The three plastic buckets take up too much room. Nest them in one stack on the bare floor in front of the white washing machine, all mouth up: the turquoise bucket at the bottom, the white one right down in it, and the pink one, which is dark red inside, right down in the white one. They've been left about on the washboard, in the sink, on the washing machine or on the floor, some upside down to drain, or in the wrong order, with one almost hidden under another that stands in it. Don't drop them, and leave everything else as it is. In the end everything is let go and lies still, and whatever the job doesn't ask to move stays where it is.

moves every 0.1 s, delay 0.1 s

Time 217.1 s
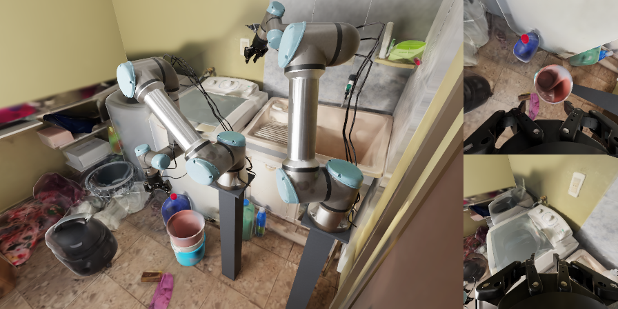C534 R527564581472579554589501545046 L402725475515599493598484490088

hold
hold
hold
hold
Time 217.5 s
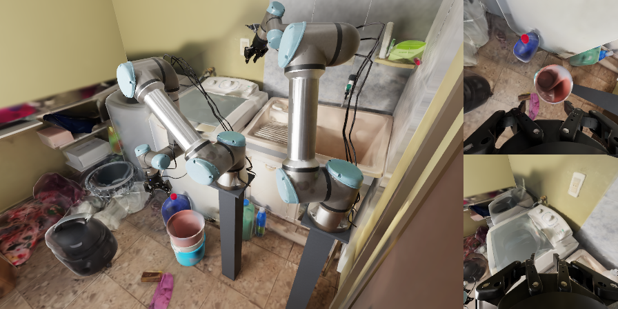C534 R527564581472579554589501545046 L402725475515599493598484490088

done
